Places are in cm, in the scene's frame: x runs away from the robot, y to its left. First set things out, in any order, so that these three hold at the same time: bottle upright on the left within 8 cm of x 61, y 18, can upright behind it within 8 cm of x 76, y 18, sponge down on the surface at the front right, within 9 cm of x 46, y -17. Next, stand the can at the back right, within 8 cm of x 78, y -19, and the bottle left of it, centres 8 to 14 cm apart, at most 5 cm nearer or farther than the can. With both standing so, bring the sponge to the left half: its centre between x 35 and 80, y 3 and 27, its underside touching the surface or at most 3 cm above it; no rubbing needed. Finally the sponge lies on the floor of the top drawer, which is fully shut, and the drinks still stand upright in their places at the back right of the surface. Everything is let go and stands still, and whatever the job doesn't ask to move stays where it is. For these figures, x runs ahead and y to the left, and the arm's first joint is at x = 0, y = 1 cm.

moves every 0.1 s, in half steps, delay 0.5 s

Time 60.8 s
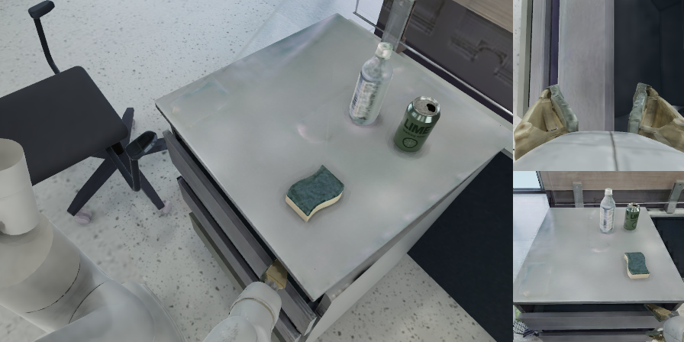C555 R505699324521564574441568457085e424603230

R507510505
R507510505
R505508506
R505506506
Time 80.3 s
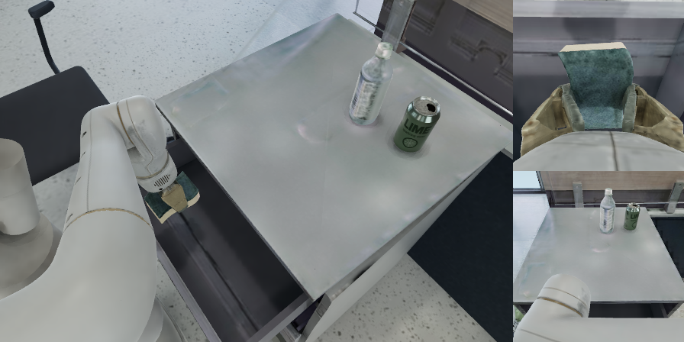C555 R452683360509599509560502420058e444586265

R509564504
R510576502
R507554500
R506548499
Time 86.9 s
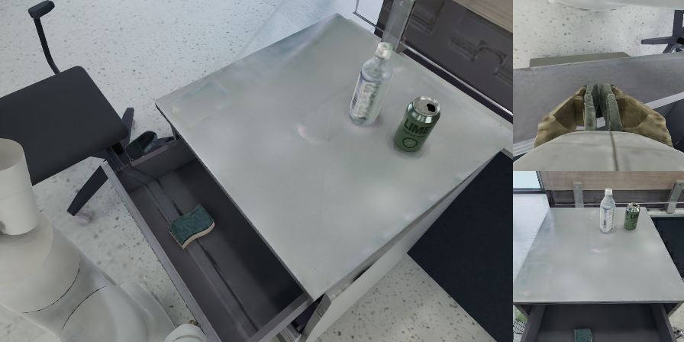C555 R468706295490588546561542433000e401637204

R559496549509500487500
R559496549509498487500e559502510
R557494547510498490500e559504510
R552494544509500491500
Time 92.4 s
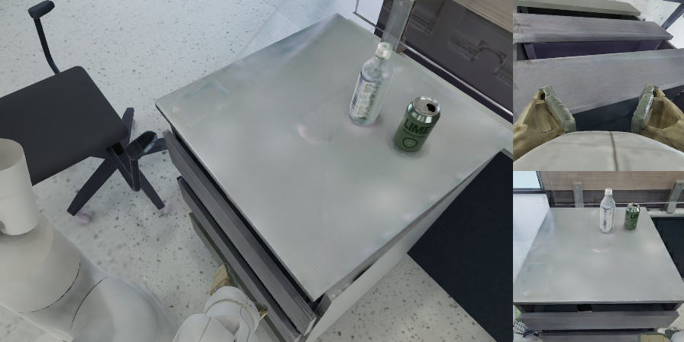C555 R491694313508580560570538440099e418638205

hold
hold
hold
hold
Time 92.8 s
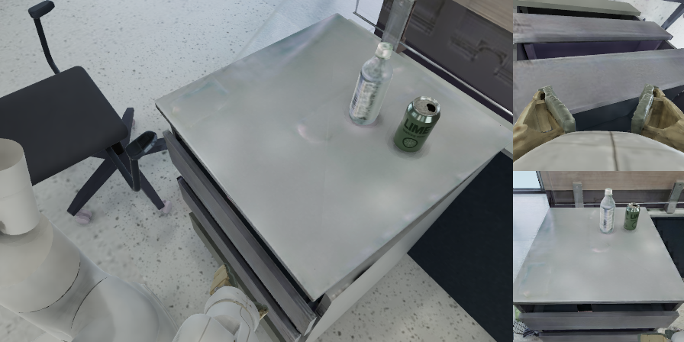C555 R491694313508580560570538440099e418638205

done
